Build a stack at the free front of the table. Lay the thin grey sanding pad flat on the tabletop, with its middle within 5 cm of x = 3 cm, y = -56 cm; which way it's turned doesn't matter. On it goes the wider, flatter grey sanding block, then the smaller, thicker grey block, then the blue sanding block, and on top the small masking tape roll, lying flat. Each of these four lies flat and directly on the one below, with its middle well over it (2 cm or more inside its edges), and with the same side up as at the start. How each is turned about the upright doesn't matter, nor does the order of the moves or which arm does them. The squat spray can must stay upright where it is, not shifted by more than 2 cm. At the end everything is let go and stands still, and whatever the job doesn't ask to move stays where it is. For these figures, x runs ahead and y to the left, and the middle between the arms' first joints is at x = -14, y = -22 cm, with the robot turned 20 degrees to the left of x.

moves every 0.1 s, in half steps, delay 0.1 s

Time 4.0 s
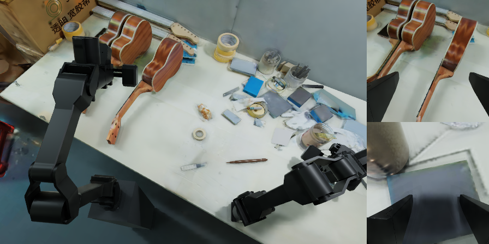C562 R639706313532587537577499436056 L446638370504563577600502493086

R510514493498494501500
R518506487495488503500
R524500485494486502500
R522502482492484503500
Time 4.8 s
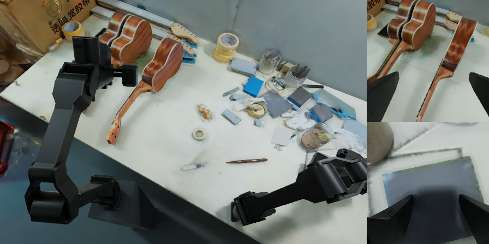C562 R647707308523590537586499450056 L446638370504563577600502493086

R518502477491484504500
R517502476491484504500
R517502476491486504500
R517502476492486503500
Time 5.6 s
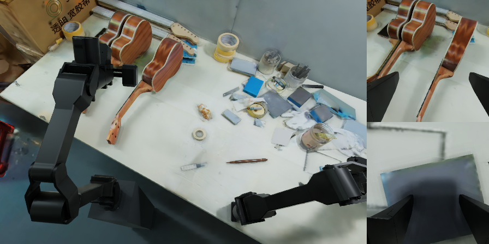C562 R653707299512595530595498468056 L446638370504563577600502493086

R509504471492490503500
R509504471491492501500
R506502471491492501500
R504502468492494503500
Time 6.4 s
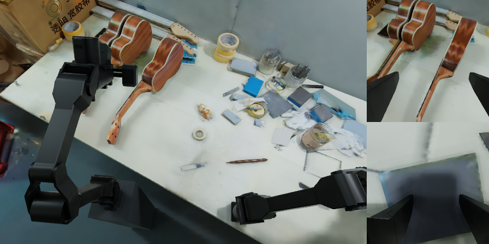C562 R655708288507597522598498478056 L446638370504563577600502493086

R499504468492496503500
R499502468491498501500
R498502470491498501500
R498502470491500501500
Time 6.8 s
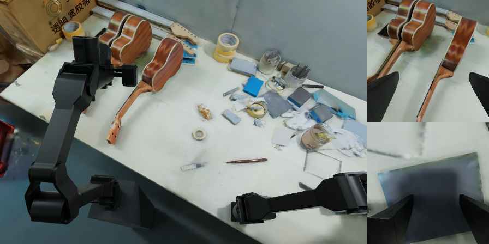C562 R655708282505598517598498480056 L446638370504563577600502493086

R498502470492500503500
R496504471492500503500
R493502470491500501500
R491504470491502501500
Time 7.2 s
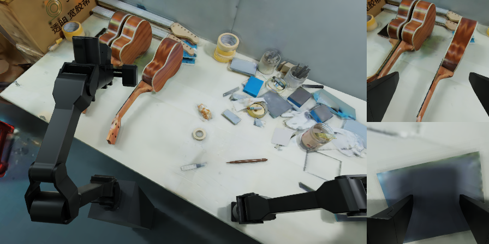C562 R654708276504599512598499481056 L446638370504563577600502493086

R491504470492502503500
R487504472492502503500
R483502473490504503500
R481504474490504503500
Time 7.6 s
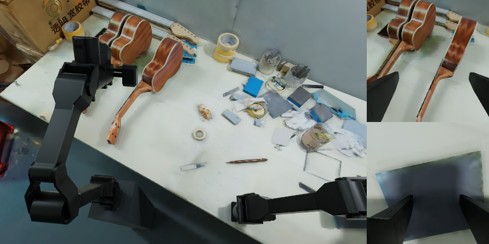C562 R652708270503600507598499480056 L446638370504563577600502493086

R479504478492504503500
R476504480492506503500
R475504486492506503500
R473504487496508501500
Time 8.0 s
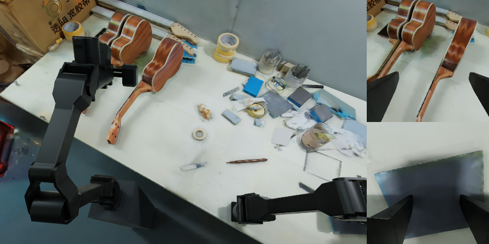C562 R648708267502600501597499476056 L446638370504563577600502493086

R471504491498506501500
R471504494498506501500
R470504497498508501500
R467504499500508503500
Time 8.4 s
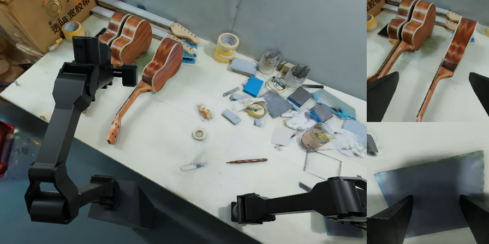C562 R642708265502600500596498472056 L446638370504563577600502493086

R470502499501508502500
R471502504500506500500
R468504503498506501500
R471504504500506503500
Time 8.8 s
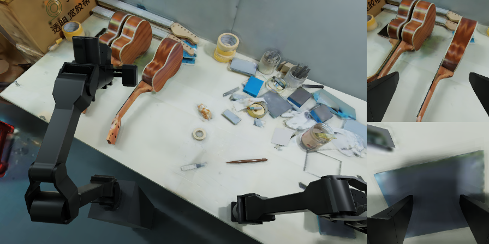C562 R636708266502600499595498467056 L446638370504563577600502493086

R469502505501506502500
R470502507500506500500
R470504507500506500500
R470504507501506502500
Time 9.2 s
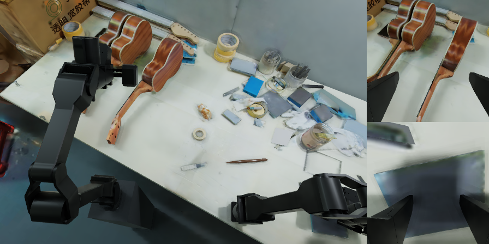C562 R631708267502600499593498463056 L446638370504563577600502493086

R470502507501508502500
R471502508501506502500
R471504508500506500500
R470504509
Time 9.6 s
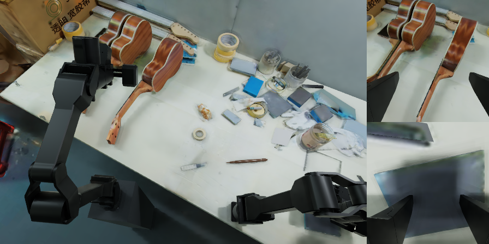C562 R625708268502600499591498459056 L446638370504563577600502493086

R470504509501504502500
R469504508500506503500
R469502508500506503500
R469504508501504502500
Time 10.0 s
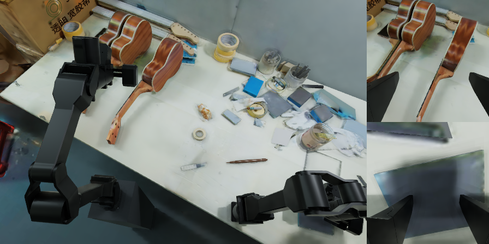C562 R620708270502600499590498456056 L446638370504563577600502493086

R470504509501504502500
R471502511500504500500
R470502509500504500500
R470504509501504502500
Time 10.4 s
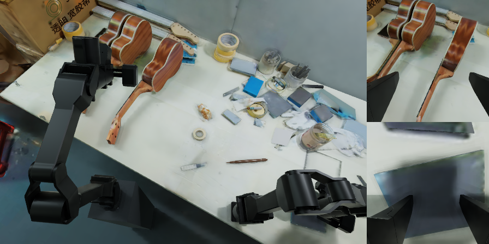C562 R615708272502600499589498454056 L446638370504563577600502493086

R470504509500504503500
R471502511501504502500
R470504509
R470504509501504502500
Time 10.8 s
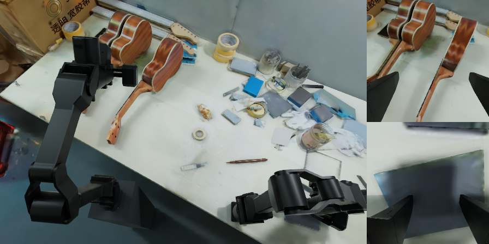C562 R610708273503600500587498451056 L446638370504563577600502493086

R468504511
R469504512
R468504511
R468504511500502503500
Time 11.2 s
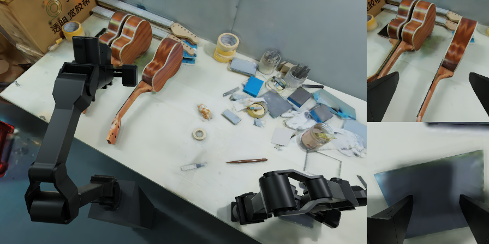C562 R605708276503600500587497450056 L446638370504563577600502493086

R479494505
R488482501
R497474500500500500530
R501470502500500500530
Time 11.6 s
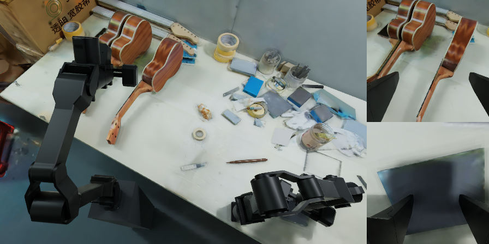C562 R601705276501600500586499449069 L446638370504563577600502493086

R503470500504514492517
R502470499510528486500
R499472498511534485500
R500470500511532485500
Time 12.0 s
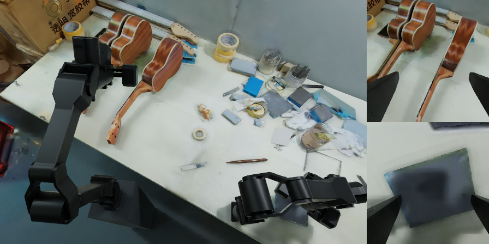C562 R602699276509600503578495437085 L446638370504563577600502493086

R500470500512532486500
R500470500514532485500
R501470502513534483500
R501470502511534485500
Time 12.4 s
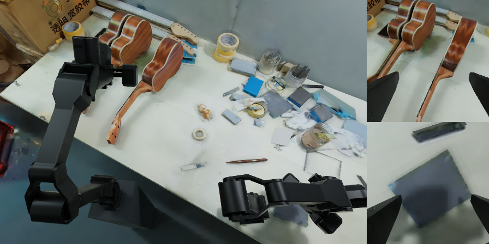C562 R602693276521597508561493421085 L446638370504563577600502493086

R500470500511534485500
R500470500513532483500
R500484500507520490500
R499496498503506498500
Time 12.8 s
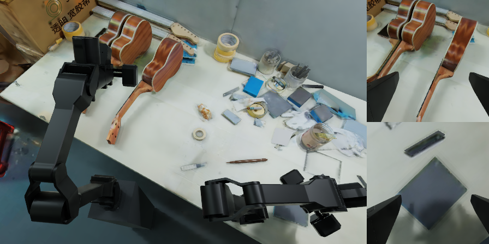C562 R602688277532594509541494409085 L446638370504563577600502493086

R499500498
hold
hold
hold
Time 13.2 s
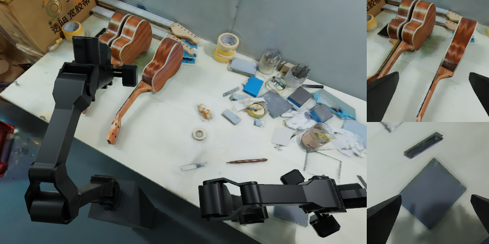C562 R602688276532594509543494410085 L446638370504563577600502493086

hold
R504496502
R512490506
R526480516499498498500
R540468525499494498500
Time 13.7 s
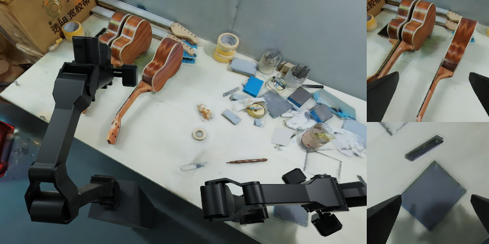C562 R605686278532594509543494410085 L446638370504563577600502493086

R554460535500492497500
R565456547502492496500
R575456560502492496500
R584456575503490498500
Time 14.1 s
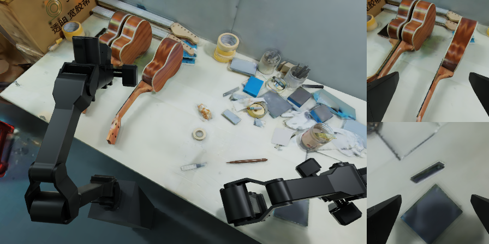C562 R617678287533594512548494413085 L446638370504563577600502493086

R588460592503490498500
R590466608502488496500
R589476624504488495500
R582488638505488497500
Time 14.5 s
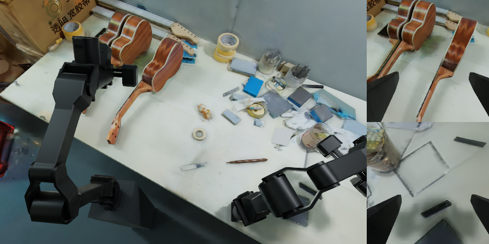C562 R636672308534593516555494417085 L446638370504563577600502493086

R571500654505488497500
R559508665505488497500
R542520669505488497500
R525532672506488498500
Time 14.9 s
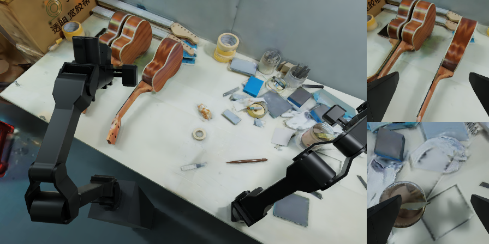C562 R648675340535591522562495422085 L446638370504563577600502493086

R508542669506488498500
R493546662508488497500
R481550649506488498500
R472552633506490498500
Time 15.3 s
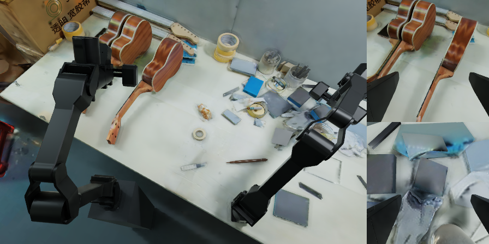C562 R647685372534590528569497427085 L446638370504563577600502493086

R468548617506492498500
R464546597504494499500
R466536576503494500500
R474528553
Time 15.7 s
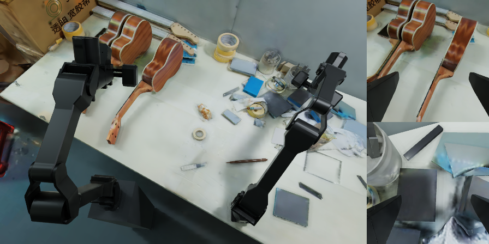C562 R640695393533589533573499431085 L446638370504563577600502493086

R487518529502498499500
R495506511
hold
hold
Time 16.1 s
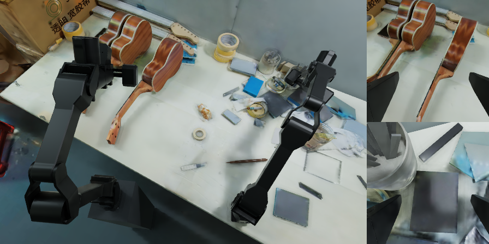C562 R638697396532588533573499432085 L446638370504563577600502493086

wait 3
R501512502
R502524503
R501532502
R500520500
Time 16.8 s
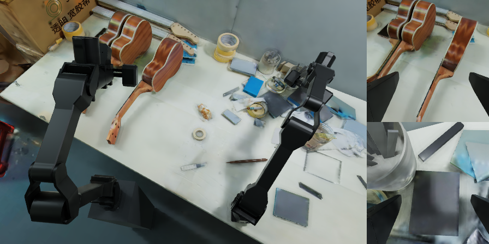C562 R638701396533588534573499432085 L446638370504563577600502493086

R500518500
R501522502
R503522500
R500520500
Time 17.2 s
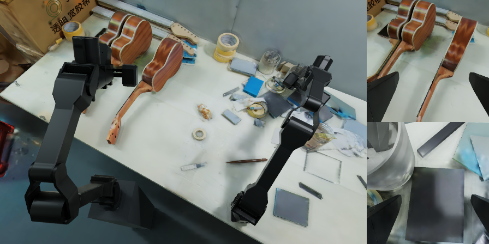C562 R639705396533588534573499432085 L446638370504563577600502493086

R500514500
R500510500
R502504499500500500494
R500504500500500500494
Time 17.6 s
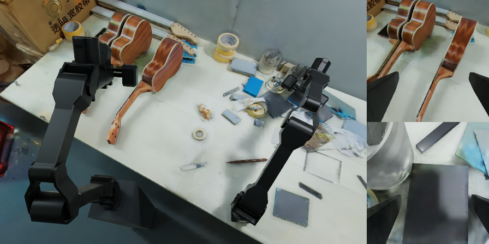C562 R638706396533588534573499432082 L446638370504563577600502493086

R500502500500500500488
R500502500500500500488
R500488500500500500488
R499478498500500500488
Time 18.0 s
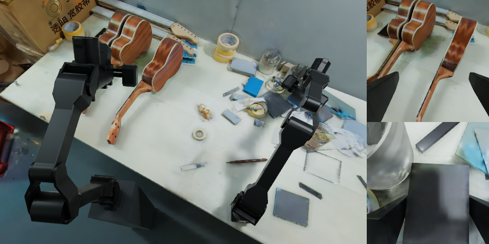C562 R638706396533588534573499432067 L446638370504563577600502493086

R498470497500500500494
R498470497500500500488
R497470495500500500494
R497470495502500499494
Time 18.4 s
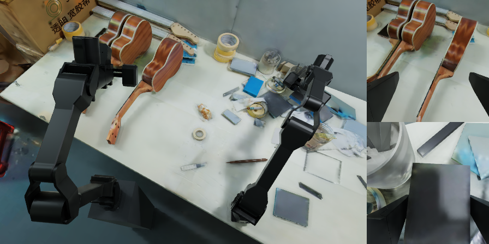C562 R638701396532589533573499432065 L446638370504563577600502493086

R497470492500500500494
R497468492500502500504
R497478495
R499480496
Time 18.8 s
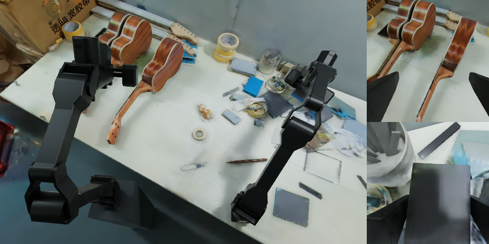C562 R638695395533588533573499431065 L446638370504563577600502493086

R498476494
R498468494
R497466495
R497470492
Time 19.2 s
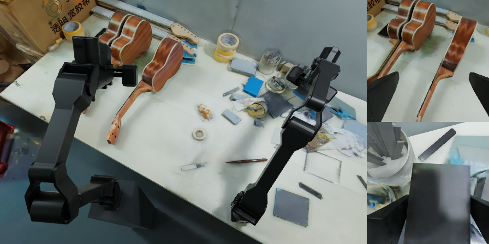C562 R637690394533588533573499431065 L446638370504563577600502493086

R495470493
R498480497
R499490498
hold
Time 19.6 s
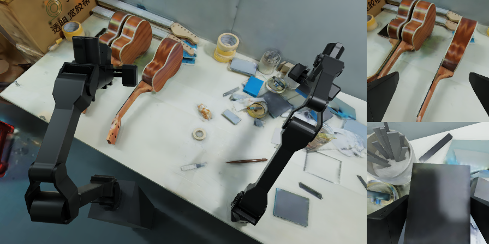C562 R636686393533588534573499431065 L446638370504563577600502493086

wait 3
R505496497
R508494487
R515488472500504500500
R520480456500506500500
R522476442500508500500
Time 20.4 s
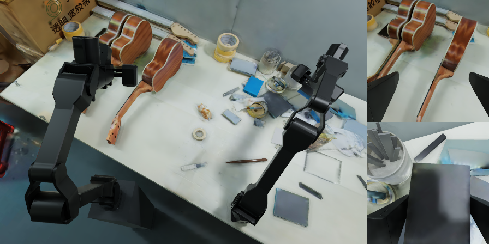C562 R639683388534588532571499429065 L446638370504563577600502493086

R526472427500510500500
R527468414500512500500
R522468400498512501500
R518468388500514500500
